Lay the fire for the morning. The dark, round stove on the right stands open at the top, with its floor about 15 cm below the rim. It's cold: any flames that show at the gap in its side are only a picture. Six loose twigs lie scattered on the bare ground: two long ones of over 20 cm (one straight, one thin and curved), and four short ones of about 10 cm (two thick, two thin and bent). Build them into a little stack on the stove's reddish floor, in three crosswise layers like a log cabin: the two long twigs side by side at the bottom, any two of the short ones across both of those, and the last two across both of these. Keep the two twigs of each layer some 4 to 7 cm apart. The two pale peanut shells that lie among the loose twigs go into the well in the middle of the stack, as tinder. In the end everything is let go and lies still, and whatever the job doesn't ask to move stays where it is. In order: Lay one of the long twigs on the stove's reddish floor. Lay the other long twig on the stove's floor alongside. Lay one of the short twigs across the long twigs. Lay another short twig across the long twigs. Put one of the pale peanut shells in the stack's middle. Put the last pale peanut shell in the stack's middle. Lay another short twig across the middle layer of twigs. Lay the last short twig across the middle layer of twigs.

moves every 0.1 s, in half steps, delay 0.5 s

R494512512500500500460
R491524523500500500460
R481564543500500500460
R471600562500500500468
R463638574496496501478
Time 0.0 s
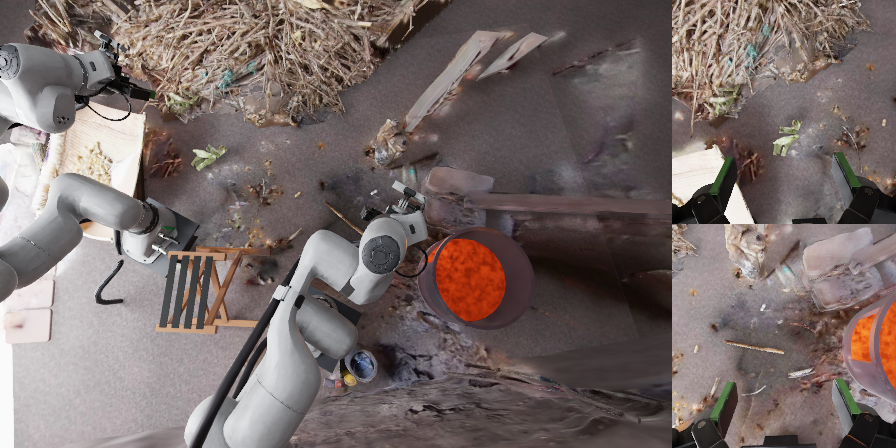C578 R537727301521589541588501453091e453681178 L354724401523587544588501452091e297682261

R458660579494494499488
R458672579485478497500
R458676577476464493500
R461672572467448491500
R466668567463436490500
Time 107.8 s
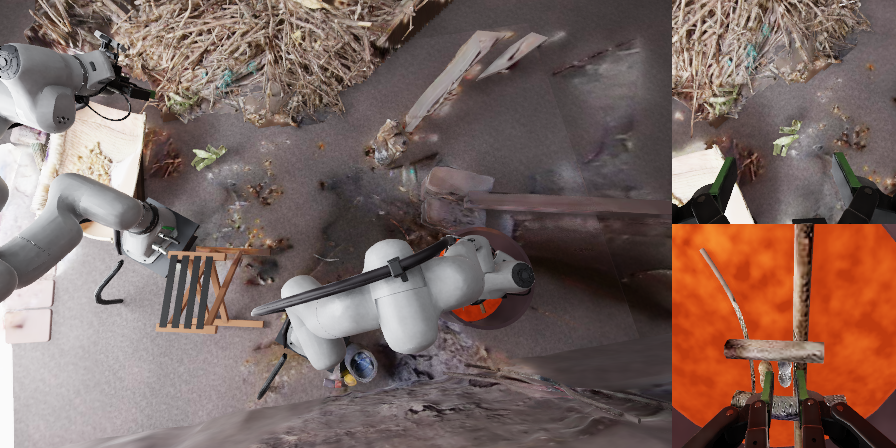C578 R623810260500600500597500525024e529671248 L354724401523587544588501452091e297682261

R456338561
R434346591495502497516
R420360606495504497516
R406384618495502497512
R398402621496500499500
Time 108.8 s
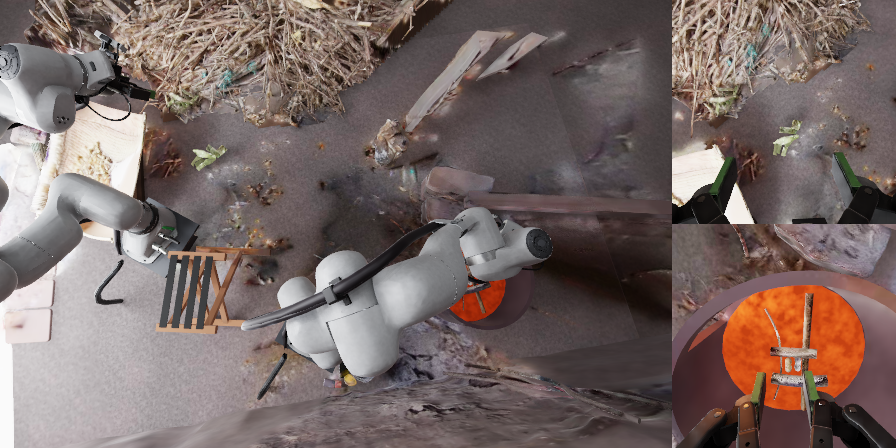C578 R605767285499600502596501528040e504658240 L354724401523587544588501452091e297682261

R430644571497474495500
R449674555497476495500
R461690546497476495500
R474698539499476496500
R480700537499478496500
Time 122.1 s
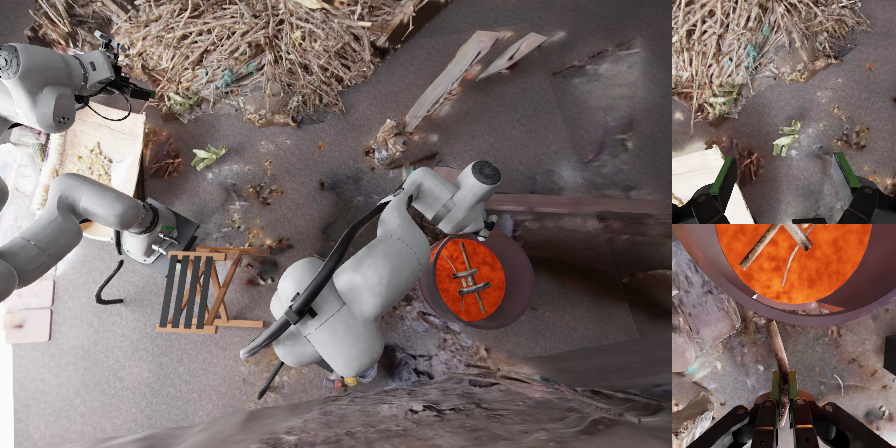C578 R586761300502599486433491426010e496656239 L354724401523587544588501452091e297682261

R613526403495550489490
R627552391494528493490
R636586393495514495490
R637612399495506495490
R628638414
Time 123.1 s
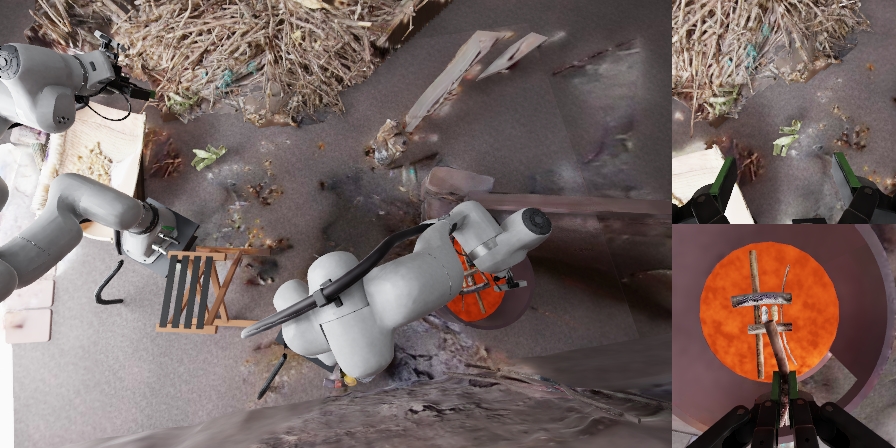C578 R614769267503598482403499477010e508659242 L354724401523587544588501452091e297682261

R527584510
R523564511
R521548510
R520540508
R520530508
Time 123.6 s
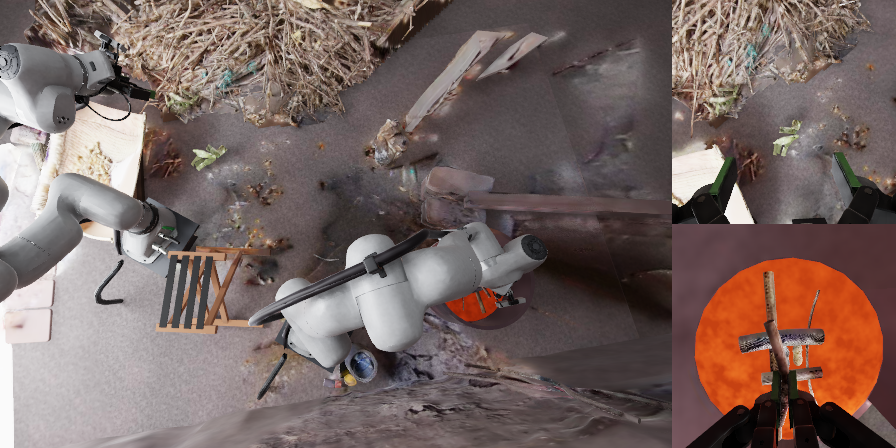C578 R624795260503598481403498477010e522667251 L354724401523587544588501452091e297682261

R518524508
R518518508
R518516508
R516516509
R516516509
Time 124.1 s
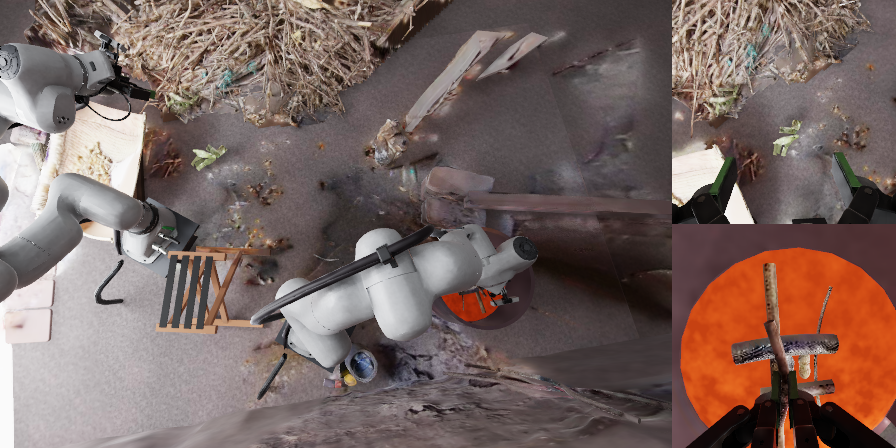C578 R624802260503598480403498477010e527671254 L354724401523587544588501452091e297682261

R513516505
R511512504
R506506501
hold
hold
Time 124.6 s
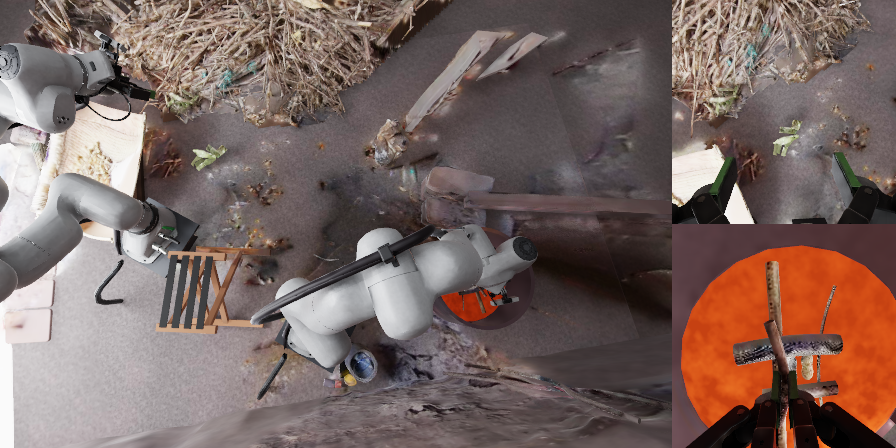C578 R625803261504598481403499477010e528672255 L354724401523587544588501452091e297682261

R498496500
R496496501
R496498501
R496498501
R496498501
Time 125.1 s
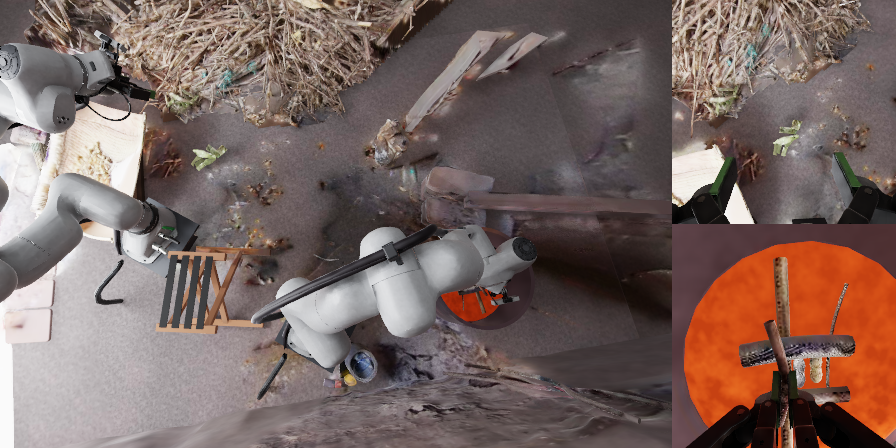C578 R627805261504598481403500476010e529673255 L354724401523587544588501452091e297682261

R496498501
R496498501
R496498501
R496498499
R496498499
R496498499
R496498499
R496498499
R496498499
R496496499500500502518
R496496499500500502518
R496496499500500502518
R496498499500500502508
R496478499
R498460498
R494420501
R491386504
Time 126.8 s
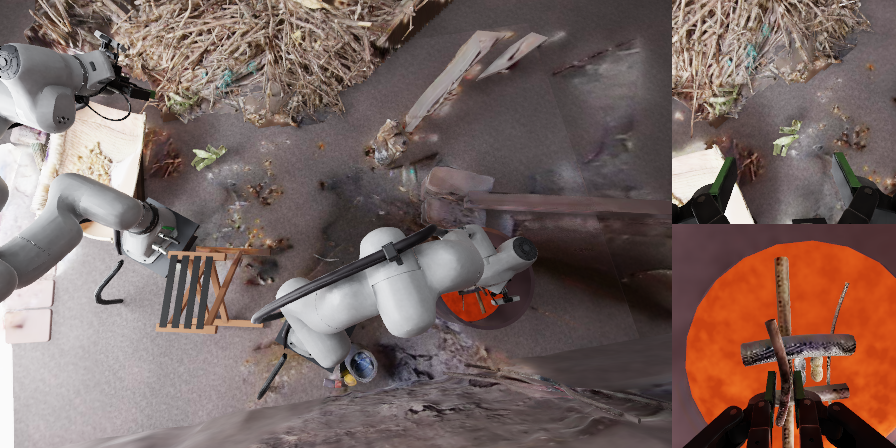C578 R627805261505598482403500476029e529673255 L354724401523587544588501452091e297682261

R459362518
R431350532
R394362549
R367376557
R348400561497502497500
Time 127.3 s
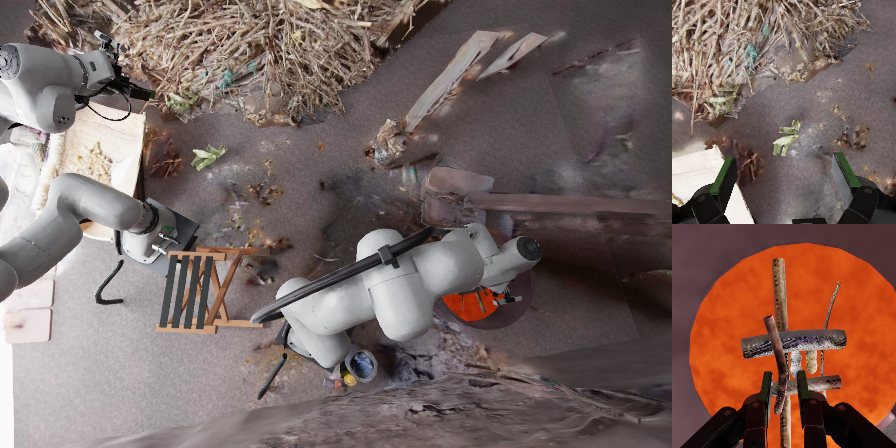C578 R625794262503599483403499476028e522668251 L354724401523587544588501452091e297682261

R340416561
R333442560499492496500
R329462559500486498500
R330502557500474500500
R334532556500466502500
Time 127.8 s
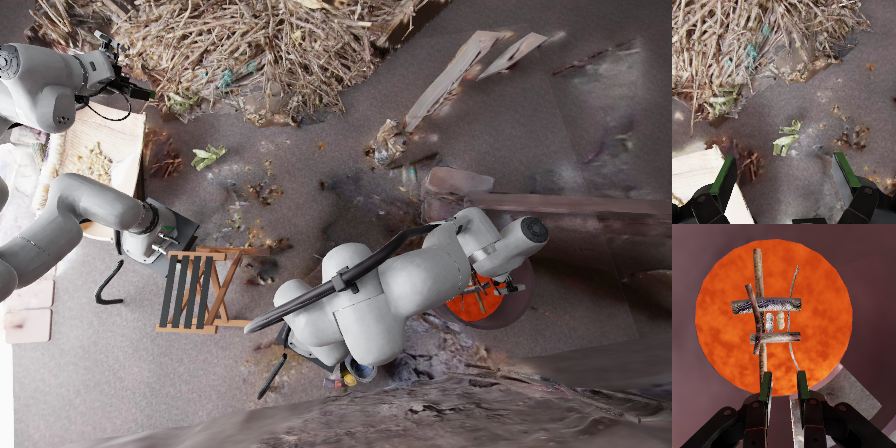C578 R609771272502599483403498474028e507659242 L354724401523587544588501452091e297682261

R347568551503456503500
R362594552505450503500
R378618550507446505500
R389632552508444506500
R397642552508446506500
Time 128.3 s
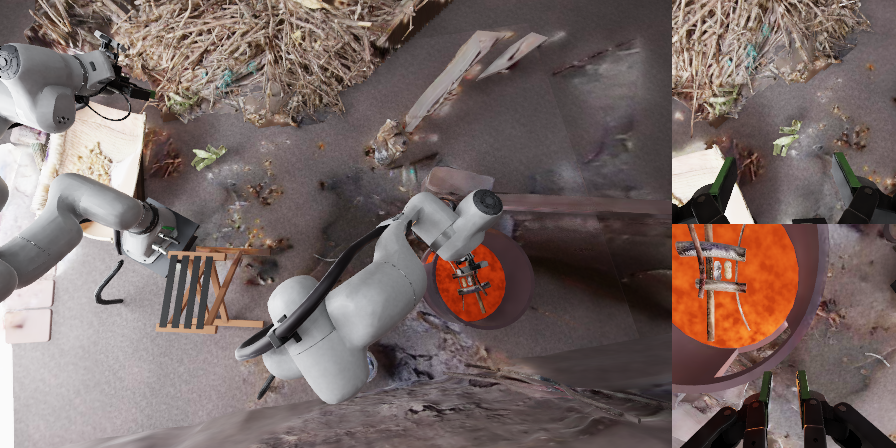C578 R576765286501599484408495461028e490655229 L354724401523587544588501452091e297682261

R403648553508446506500
R409656551508448506500
R411662549506450507500
R409664541506452507500
R408666535505454505500
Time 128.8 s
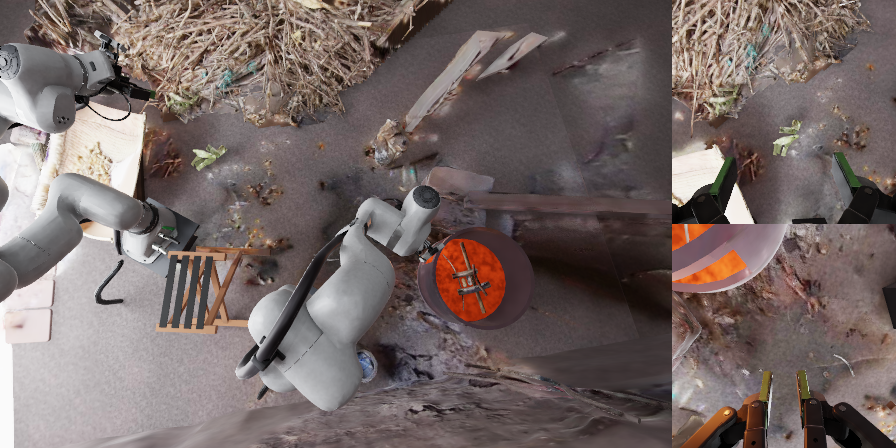C578 R550786294501599487427492432028e487655229 L354724401523587544588501452091e297682261

R400662519503458505500
R390658504503460503500
R379642480503466503500
R370628462502470502500
R366612442502478502500
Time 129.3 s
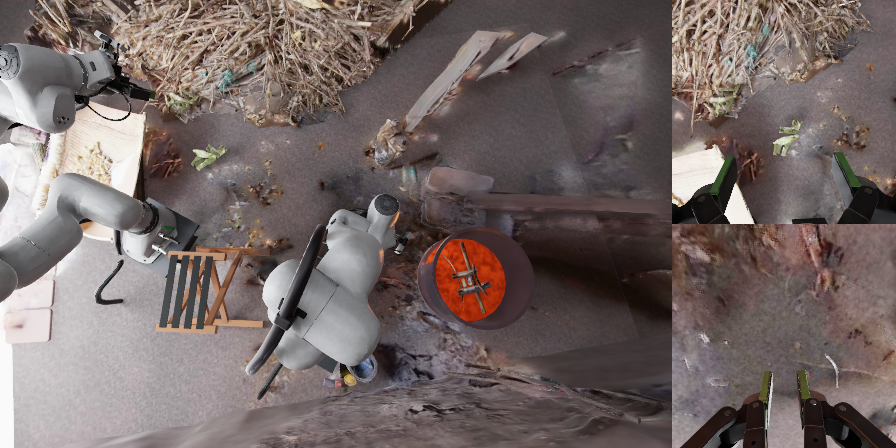C578 R528816301500600493456493410028e494658249 L354724401523587544588501452091e297682261

R365598430502484502500
R385590434502494500500
R407588441
R443580464
R469574482
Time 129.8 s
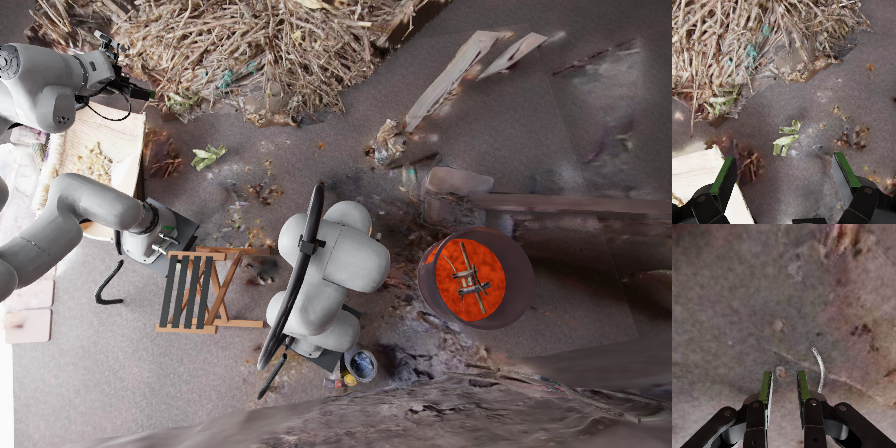C578 R503838295499600494477494403028e495670275 L354724401523587544588501452091e297682261

R490554500
R499538513504506499500
R502526518504506499500
R502518516504506499500
R502514516504506499500
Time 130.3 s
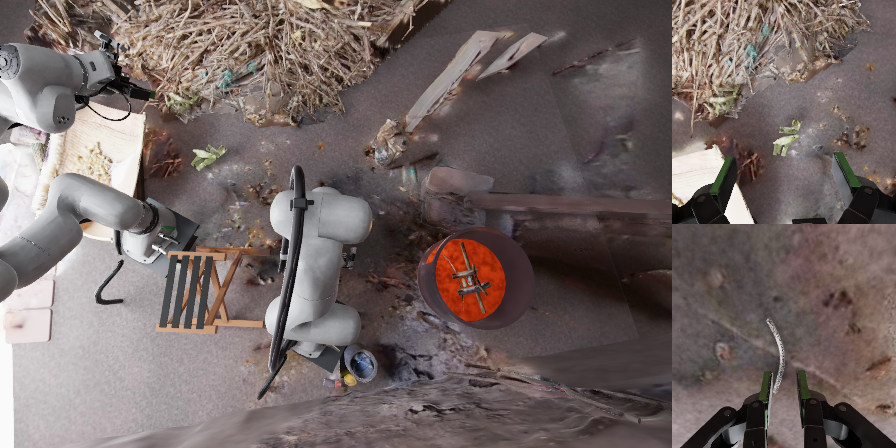C578 R488850283499600493481493402028e490682292 L354724401523587544588501452091e297682261

R501512514504506499500
R501512512
R501510506
R500506502
hold
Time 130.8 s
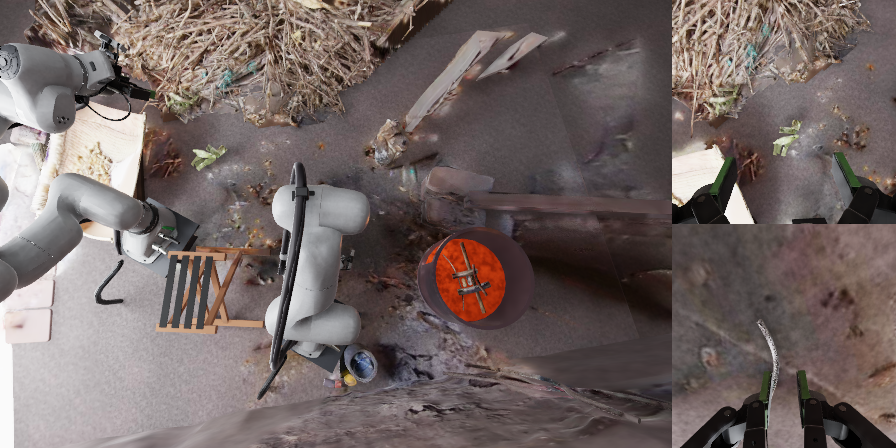C578 R488852284499600494481494402028e490688296 L354724401523587544588501452091e297682261

hold
hold
hold
hold
R498506500
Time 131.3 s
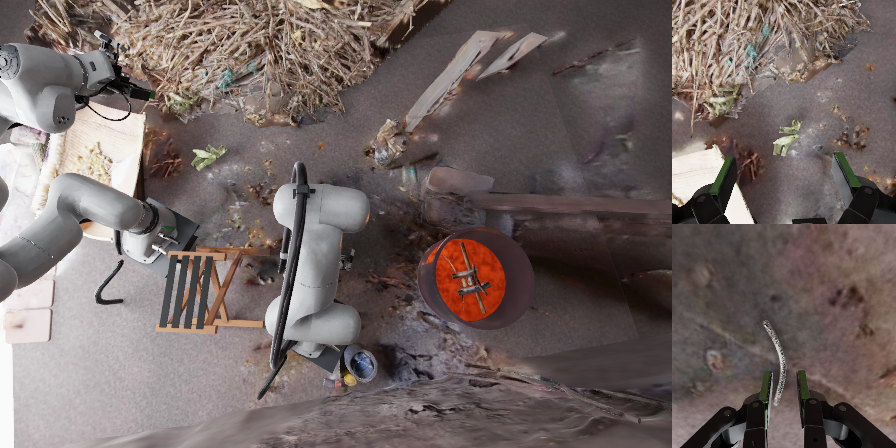C578 R488854285499600495478495403028e490690298 L354724401523587544588501452091e297682261

R496514501
R494522501
R494530501
R496534499
R498532498
R498532498
R498530498
R498524500
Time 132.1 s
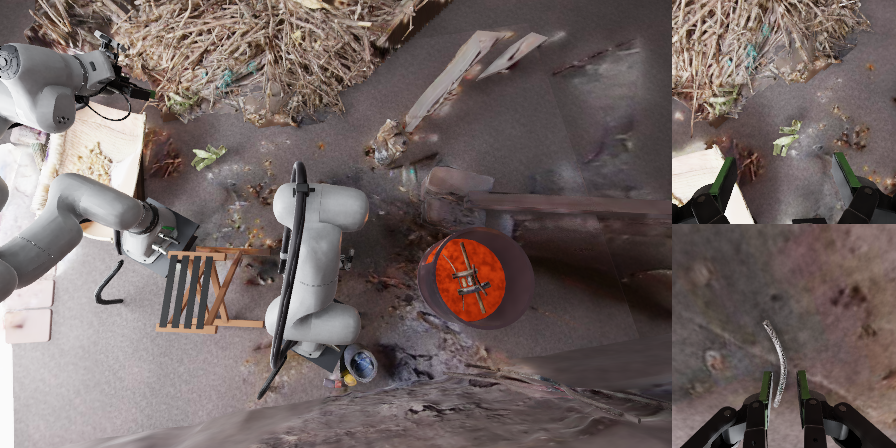C578 R487856286499600495479495402028e490693299 L354724401523587544588501452091e297682261

R500520500
R500516500
R500514500
R500512498
R500512498
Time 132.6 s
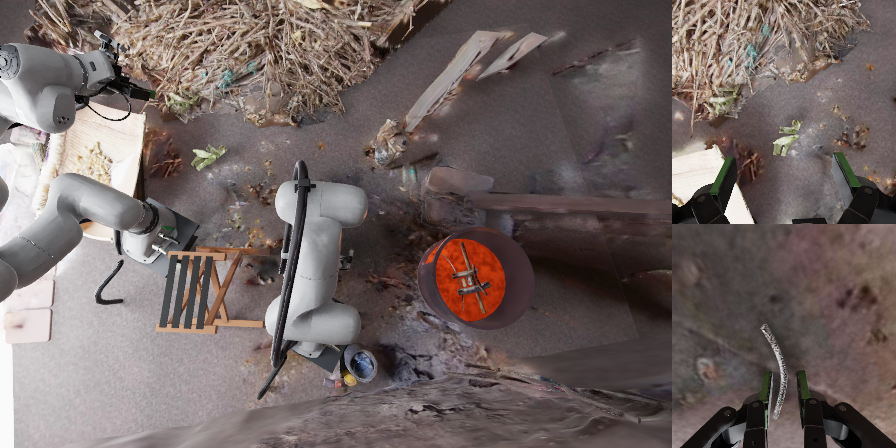C578 R487860285499600495479495402028e490697302 L354724401523587544588501452091e297682261

R500510498500500500472
R500510498498500500472
R500510498498500500476
R499510494498500498486
R498510492496500499493
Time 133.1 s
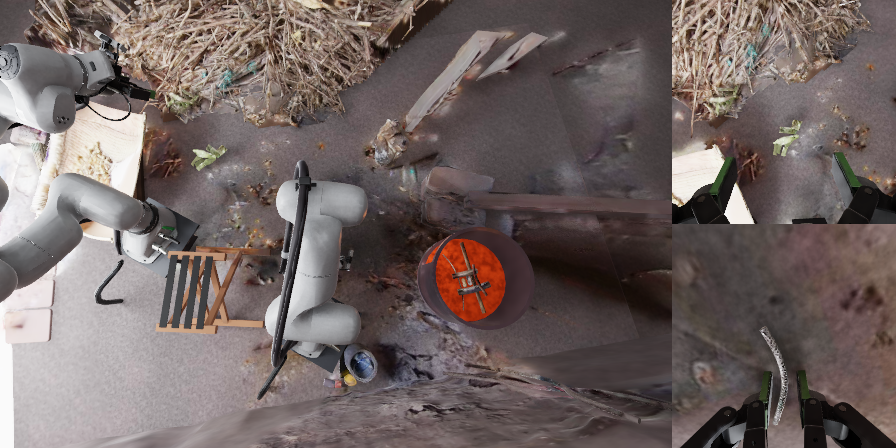C578 R487861285499600495479495402028e490699303 L354724401523587544588501452091e297682261

R498510492496500499493
R498510492496500499493
R498510492
R498510492
R498510492
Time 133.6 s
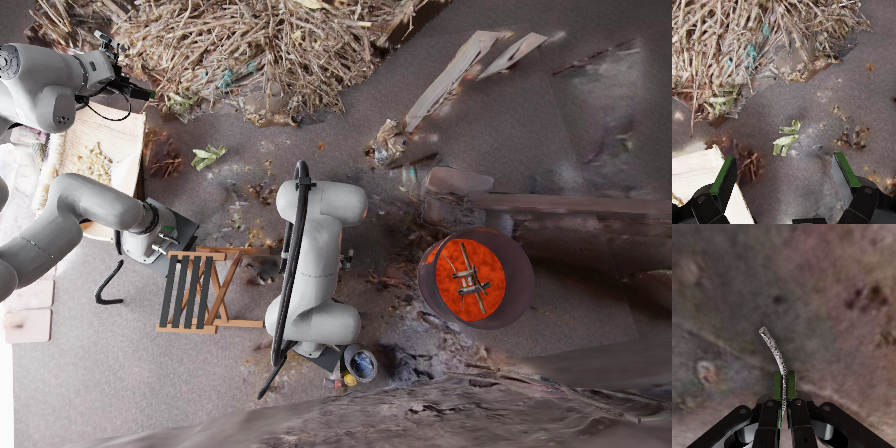C578 R487861286500600496479496402007e491697301 L354724401523587544588501452091e297682261

R498510492
R498510492
R498508492
R498506492
R498504492
R500500500500500500493
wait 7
R500480500
R502460502
R528424514
R551390527
R592364543498506500493
R623348554498510500493
R639338553496518501493
R643336543496524501493
R636332529496532499493
R627332518494538499493
R615328501493548497493
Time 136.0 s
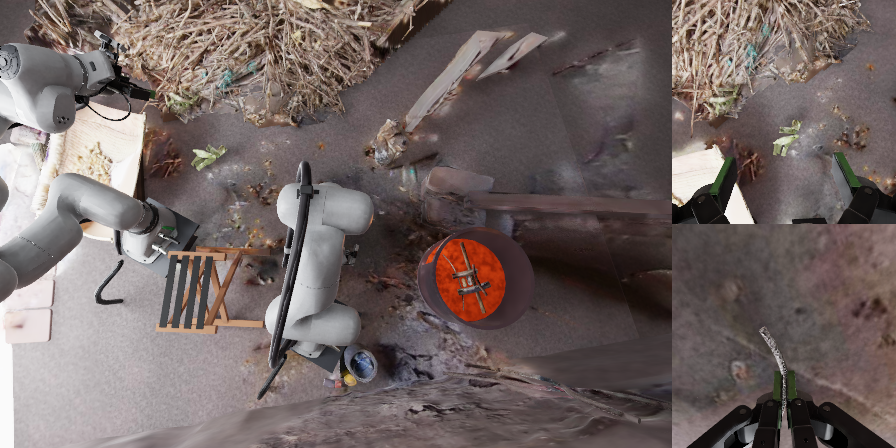C578 R500848295501600496473496404007e494681287 L354724401523587544588501452091e297682261

R606326486493556495493
R598324472492562494493
R597324458490566492493
R599326447490568492493
R601330438490570490493
